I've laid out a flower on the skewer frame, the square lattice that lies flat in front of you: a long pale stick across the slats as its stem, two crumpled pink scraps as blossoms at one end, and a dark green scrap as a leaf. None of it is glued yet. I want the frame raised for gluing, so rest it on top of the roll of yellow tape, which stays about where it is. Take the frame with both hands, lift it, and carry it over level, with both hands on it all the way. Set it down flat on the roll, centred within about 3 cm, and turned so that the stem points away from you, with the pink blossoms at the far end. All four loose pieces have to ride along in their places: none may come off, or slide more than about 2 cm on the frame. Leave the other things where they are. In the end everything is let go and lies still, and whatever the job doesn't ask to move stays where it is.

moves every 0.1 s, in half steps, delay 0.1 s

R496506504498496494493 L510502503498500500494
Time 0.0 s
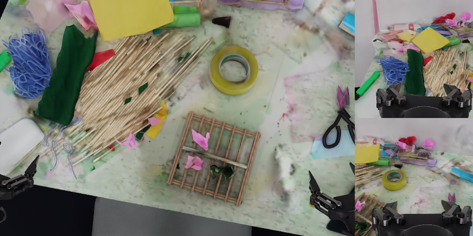C577 R580747288485557581598499519090e585682136 L413748298527557577594501467090e404708152

R491514509495492488493 L519506509496500500494
R475528518490480477489 L546510519494500502489
R462540525487470467492 L566514525490500503492e427496544
R450546534483458457489 L593514529488502503488e342442582
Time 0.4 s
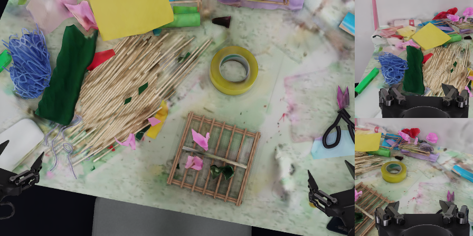C577 R579752290487563577595487527081e594682142 L417751300524561576595501469081e398708158

R445552536480452453492e654474647 L600526522484506505492
R441548541480444453488e654456679 L607536512480506506489e335440669
R438552533479440456492 L605534510482504505492e384476687
R446546532481440457488 L603528504484504505489
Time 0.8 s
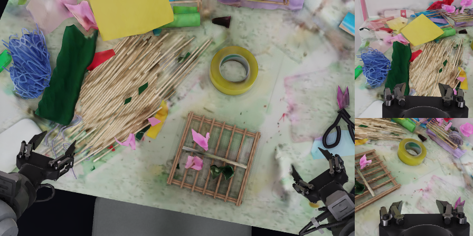C577 R570763296487578562574466558069e619677169 L435756305522569569595500469068e370700183

R448546530481438459492 L602528502484504505492
R452542528481436461488e543402739 L602528498486504503489e506552656
R456542525479434463492 L596530497486504505492e527558642
R454540524479434467488 L596532491486502505488
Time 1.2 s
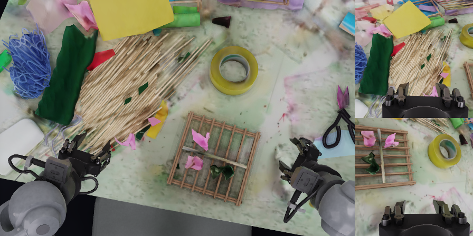C577 R561773300487589544534462586056e632663211 L455762305520577560595500469056e366708214

R456534529482432469492 L599532486486502503492
R458530529482432471488e426412688 L600536476486502503489e581574586
R460526531482432475492e407416674 L594536475486502505492e588568571
R466524527480430477488 L596538467484502503488
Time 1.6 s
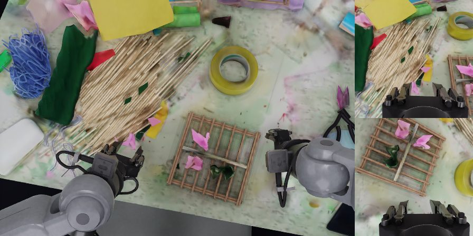C577 R552780304487596525485473595043e623648248 L473769302517584552595500469043e379722234

R470524528480430479492 L593540463486500503492
R468522531483430483494 L593542455486500505494
R466522529481430487500 L587540455487500509500e570354781
R462518531481432493500 L579544456489502513500e615366740
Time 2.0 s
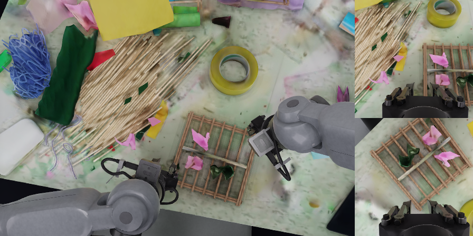C577 R545784307491599505439490578034e605639271 L494776292518589542595495470034e394723257

R461514537484432495500 L576552450491502515500e641412660
R464512533484440499500 L569546453493502511500
R466510531486446501500 L565538453492502507500
R478508524492464501500 L543528465494500504500e576488528
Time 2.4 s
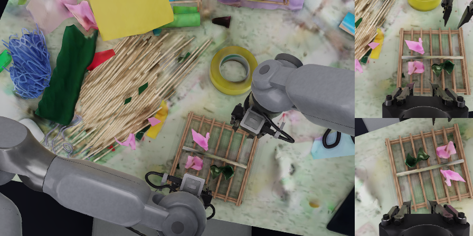C577 R539787312493599488410499544033e590639283 L510784281512593535595499470033e416708288

R483506517496478500500 L528518478e554480526
R490504507496490500500e492514507 L510508495
R494502502e502510502 L502504498
R494500500
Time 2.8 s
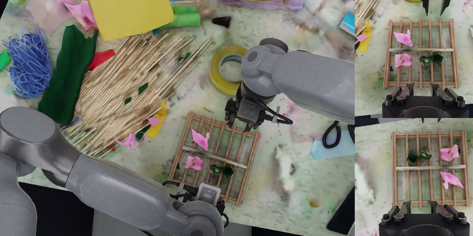C577 R537788314495599484405501531033e585642287 L515787277511594533595500469033e426707291

hold
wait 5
R500508500500500500494 L502508504498500500494
R500514498500500500494 L503514508498500500494
R498534496500500500490 L503532516500500500490e511488509
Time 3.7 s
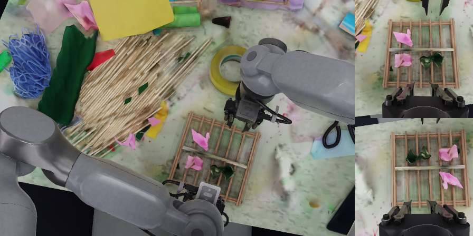C577 R536788314495598483405500531031e585643287 L515788278511594533595499470030e426707291

R498548494500498500493 L506548520500500500493e515490509
R497554488500498500495 L504550524500500502495
R497550488 L504546520
R499540490 L505536510
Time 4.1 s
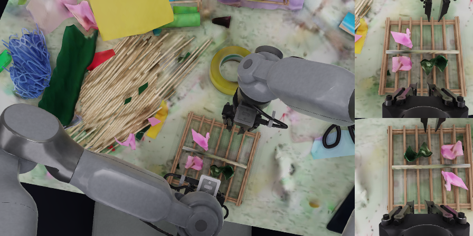C577 R535797314494599484405500530023e583649289 L516796282511594533595499470022e428706292

R501532492 L502530506
R502526494 L504524504
R503524492 L502522504
R504516494500500498491 L502514500500500500491
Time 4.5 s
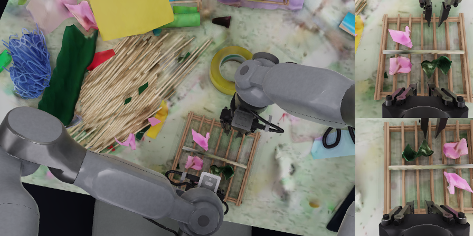C577 R535802313494599484405499530023e582653290 L517802284511594533595499470022e428707291

R506508496500500498491 L502506498500500500491
R506504498500500500481 L504500496500502500481e510494505
R506504498500500500485 L504500498500502500486e511492507
R506504498498500498492 L502498500502500500494
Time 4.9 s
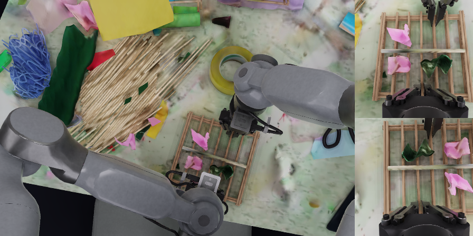C577 R535803312494599484405499530007e582654291 L516804284511594532595500470006e429707291

R504502496
R504494496 L504490498
R504484496 L502482498
R502474500 L502472500
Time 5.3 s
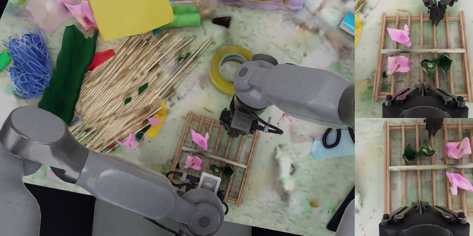C577 R535803312495598484405500530005e582653291 L516803283510594533595500470005e429707292

R502470502 L502468504
R502480502 L502480504
R502492502 L502490504
L500496502
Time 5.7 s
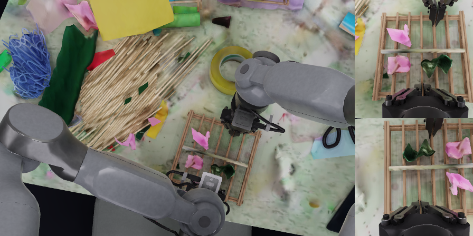C577 R535799312495599484405500530005e583650290 L517799283510594533595500470005e429705293

L500496502
L500496502
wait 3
R500492500 L500492500
R500484500 L500484500
R500470502 L502470502
R500460502 L502460502
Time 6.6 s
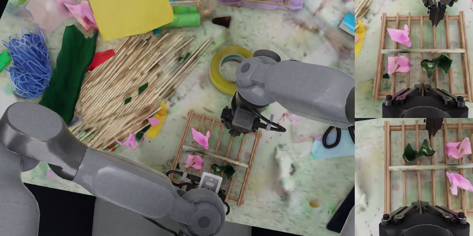C577 R535797312495598483405500530005e583648289 L517796283511594533595500470005e429704293

R502454506502504500496 L501454508500502500496
R503452508 L499454512500506500496e498454522
R509458517502512502496 L498460526500512500496e490442525
R514466527502520502496 L495468539502520500496
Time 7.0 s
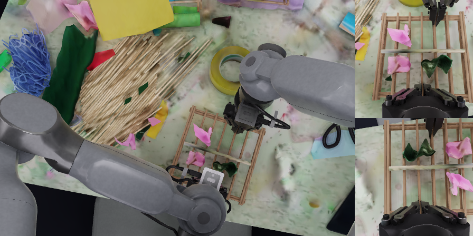C577 R536788313495599484406501533005e585643287 L517788285512594532594499467005e428698296

R521482535500530500496 L492484557502528500496
R525492542500534500496 L493494569500534500496
R526498548502540502496 L492500581500538502496
R526500546502542502496 L493502585502540502496
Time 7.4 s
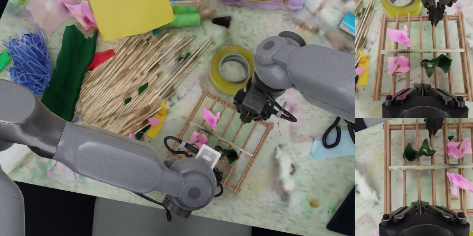C577 R541785319492599485415501552005e589642284 L516784296519594529585499447005e422687299

R526500546500544502496 L493502589502540500496e470460502
R524500546500544502496 L493502593500540500496e480456506
R520498547502542502496 L495502591500538502496
R516498545502538502496 L493502591502536502496
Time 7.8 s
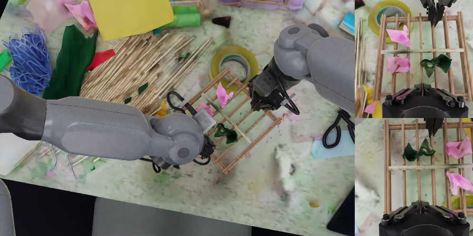C577 R547785328488599488435501576005e592644283 L516785313527594522564499423005e417678300

R511498539502534502496 L496502581500532502496
R509498535502532502496 L496502577500528502496e533442515
R507498534500530502496 L498502572500526502496e545438517
R503498534500530502496 L496502573502526502496
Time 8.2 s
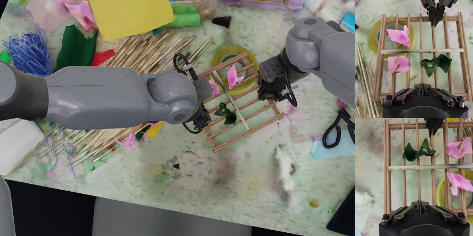C577 R551785334485599492455501590005e594646282 L517784327532594514544499410005e420669303

R503498534502528500496 L497504570502526502496
R502498532502526500496e510516497 L499504566500524502496e551470508
R502498532502526502496e510518497 L501504566500522502496e555474508
R498498532502526504496 L499502566502522502496
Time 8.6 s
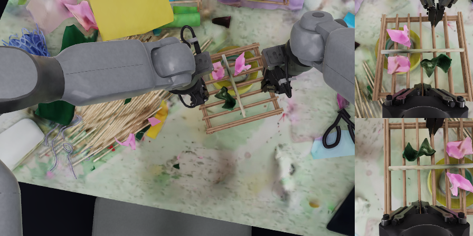C577 R552785340485599495474501597005e595648282 L518784340534594507525499403005e429662304

R498498532502526502496 L501504566502524500496
R497496534502526502496 L501502568502524500496
R498500532502526502496 L503506566502522502496
R498504530502524502496 L503512562502520502496
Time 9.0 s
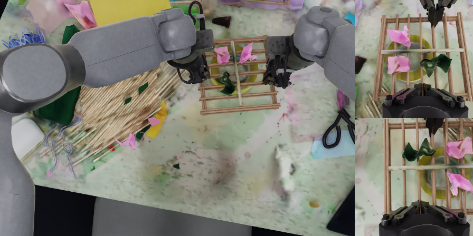C577 R553785345484599498493501600005e596651282 L520784351535594502506499400005e439662305

R496510524502518500496 L502518550500516502496e532554498
R494514521502514500496 L499520540500510502496e520558494
R493516515502508500496 L500524524
R495516510 L497524516500500500496
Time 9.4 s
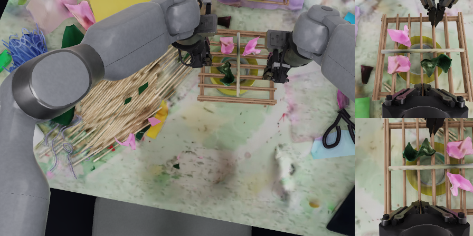C577 R554788349484599501505500600005e595653283 L521787359534594498494499400005e445669304

R492516505 L495522508
R492514505 L494522504
R492512505 L494518502
R492508505 L494516504
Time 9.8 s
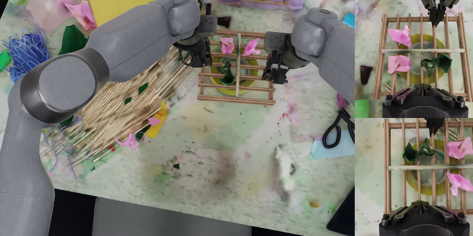C577 R554791349484599501506500600005e594655284 L522790360535594497494499400005e447674304

R492504505 L494510504e492520497
R492502503 L494508502e492514499
R492502501 L494508500
R492502501 L492508501
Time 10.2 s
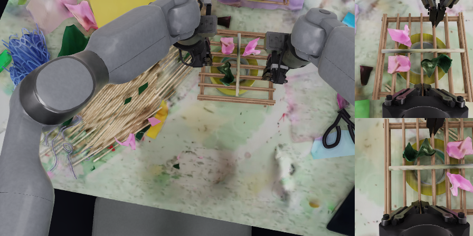C577 R554792350484599501506500600005e594656284 L522791360535594497493500400005e446676303

R492502501 L492508501
R492502501 L492508501
R492502501 L494506500
R492502501 L494506500
R492502501 L494506500
R492502501500500502517 L494506500500500500517
R492500501500500502517 L494504500500500500517
R494500502500500502514 L496502500500500500514
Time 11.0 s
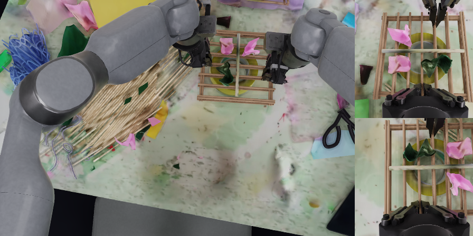C577 R554792349484599501506500600012e594656284 L521791361535594497494500400012e446677303

R494496506500500500505
R498484504 L498486500
R500472500 L492474499e472496502
R510440503 L480446502e450478506
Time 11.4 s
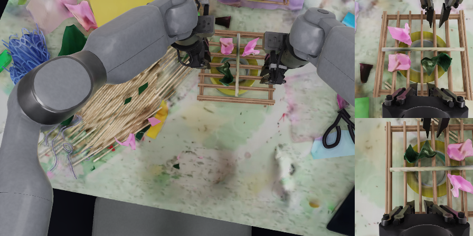C577 R553791349484599500506501600021e594655284 L520790361534594498494500400020e444675304

R520418504 L480422498
R541414507 L464416501
R556424502 L452424500
R554450498 L456452497
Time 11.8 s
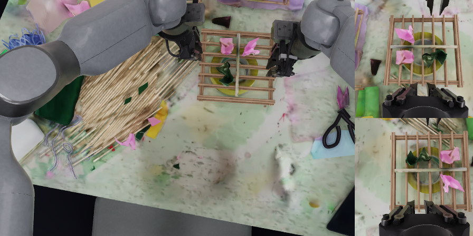C577 R556777350483598500506501600021e598648280 L513777362534594498494500400020e434669304

R542468499 L472470496e464488497
R526488496 L491488493e482502497
R516496497 L500494496
R510502497 L506500494
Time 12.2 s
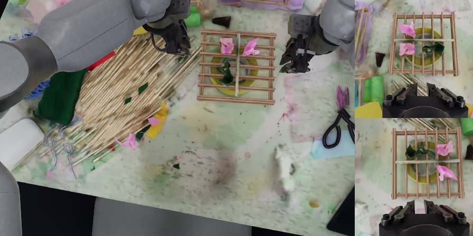C577 R562771350483598501506500600021e601644276 L507772362534594498494500400020e426665304

R510502497 L504500496
R510502497 L504498496
R510502497 L504498496
R508500499
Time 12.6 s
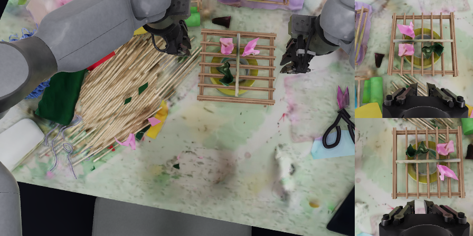C577 R562771349483599501506500600021e601644276 L507772362535594498494500400020e426665304

R504500500
hold
hold
hold
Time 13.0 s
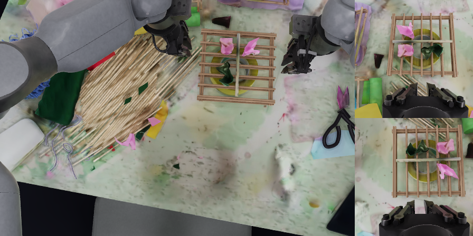C577 R563771349483599501506500600021e601644276 L508772361535594498494500400020e426665304

hold
hold
hold
hold
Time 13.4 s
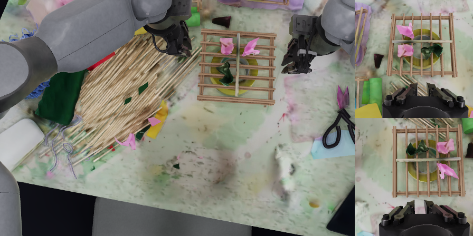C577 R563771349483599501506500600021e601644276 L508772361535594498494500400020e426665304

hold
hold
hold
hold
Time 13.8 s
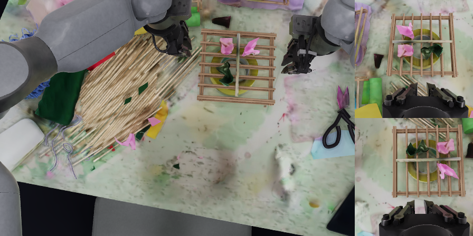C577 R563771349483599501506500600021e601644276 L508772361535594498494500400020e426665304

hold
hold
hold
hold
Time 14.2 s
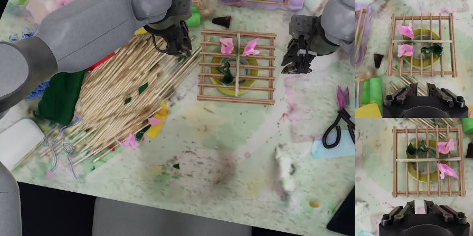C577 R563771349483599501506500600021e601644276 L508772361535594498494500400020e426665304

done
